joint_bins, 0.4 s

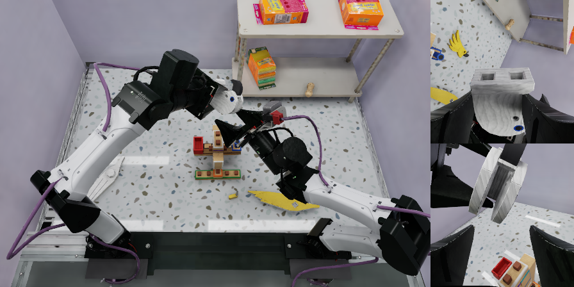R joints 48 65 34 47 7 12, 280 -25 314, 74 62 26, 67 -71 -24, 70. L joints -42 89 104 -53 -7 -86, 308 7 362, 67 -44 -60, 40 -46 79, 55. Camera -170 15 961, 49 0 -87, 0 -100 1

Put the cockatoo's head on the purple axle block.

141 129 130 139 148 136 208 128 123 115 138 126 126 44
